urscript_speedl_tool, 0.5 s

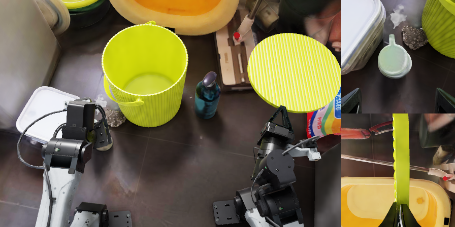R 284 712 330, 35 -1 94, 2 100 1, 5. L -223 812 314, -11 84 52, 97 -2 23, 70. Camera 1032, 0 91 41, 100 0 0

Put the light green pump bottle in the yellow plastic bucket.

speedl(in_tool([0.000, -0.002, 0.000, 0.01, 0.00, 0.00]), a=5) # right
rq_move(255) # right
speedl(in_tool([0.002, 0.000, 0.021, 0.00, 0.00, 0.01]), a=5) # left
rq_move(72) # left
